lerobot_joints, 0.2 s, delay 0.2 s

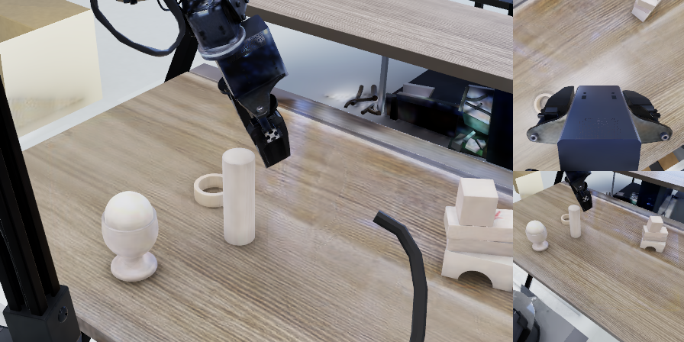R joints 21 -5 29 -21 55 65, 285 65 128, 33 -19 -92, -55 -83 -2, 52. Camera -195 -302 474, 67 52 -54, 62 -79 0
{"j1.pos": 21.0, "j2.pos": -5.1, "j3.pos": 29.3, "j4.pos": -20.7, "j5.pos": 54.6, "j6.pos": 64.5, "grip.pos": 100}

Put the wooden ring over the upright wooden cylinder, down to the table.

{"j1.pos": 35.1, "j2.pos": 4.0, "j3.pos": 21.1, "j4.pos": -33.3, "j5.pos": 61.8, "j6.pos": 90.7, "grip.pos": 100}
